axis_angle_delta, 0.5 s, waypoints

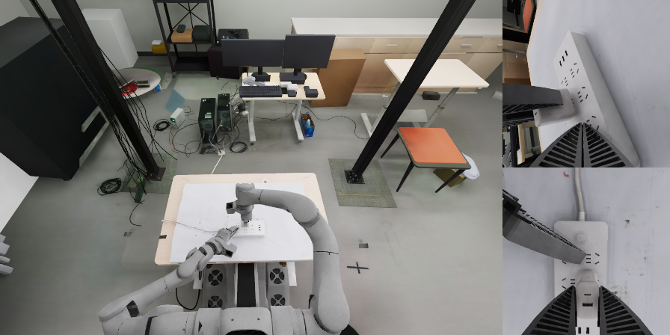R 511 3 71, 1 -1 -100, 100 1 1, 31. L 494 54 39, 68 -46 -57, -47 32 -82, 0. Camera -43 -5 1260, 62 -2 -78, -2 -100 1

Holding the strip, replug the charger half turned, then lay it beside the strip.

right position: 0.0 0.0 3.5; rotation: -0.02 0.07 1.00 7.2; gripper: 0.0
left position: 0.0 0.0 0.0; rotation: -0.15 -0.41 -0.90 0.1; gripper: 0.0
